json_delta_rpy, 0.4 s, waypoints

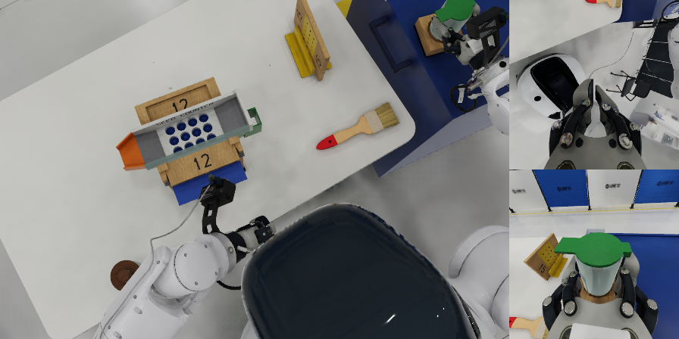R 415 -590 248, 99 -9 -10, -9 -100 0, 63. L 257 -35 234, -6 -70 -71, -24 -68 69, 0. Camera 195 47 1314, 16 -11 -98, -56 -83 0

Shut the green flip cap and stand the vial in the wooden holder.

{"right": {"position": {"x": 1.1, "y": 0.3, "z": -11.8}, "rotation": {"roll": -0.1, "pitch": -0.1, "yaw": 0.0}, "grip": 0.19}, "left": {"position": {"x": 0.1, "y": 0.2, "z": -0.1}, "rotation": {"roll": 0.0, "pitch": 0.1, "yaw": 0.1}}}
